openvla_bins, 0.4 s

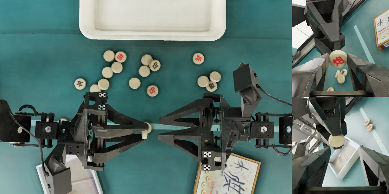R 38 54 724, -99 -1 14, 12 -60 79, 36. L -9 64 718, 99 5 9, -10 75 66, 21. Camera 863, -1 -5 -100

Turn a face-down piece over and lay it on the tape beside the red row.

116 102 142 67 202 153 149 104 127 139 116 43 134 43
